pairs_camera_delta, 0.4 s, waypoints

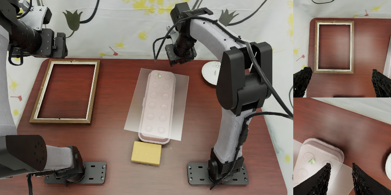R 116 -140 795, -9 32 94, 96 -21 16, 37. L -279 -131 569, 1 5 100, 100 3 -1, 94. Camera 732, 1 -50 -86

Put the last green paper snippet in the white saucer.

R: position x=-65 y=+17 z=-32 rotation rx=-0.6 ry=+2.0 rz=-0.5 grip=+1
